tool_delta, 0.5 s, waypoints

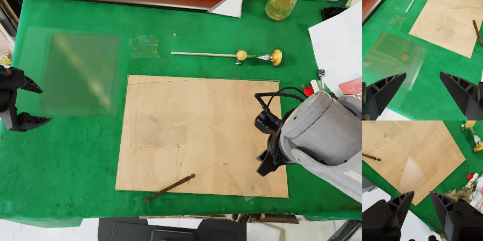R 211 599 125, 4 99 13, 70 -12 71, 38. L -333 598 238, 35 92 17, 39 3 -92, 86. Camera 750, 0 95 32, 100 0 0

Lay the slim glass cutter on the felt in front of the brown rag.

R616289553516502363499 L552492541469456531499
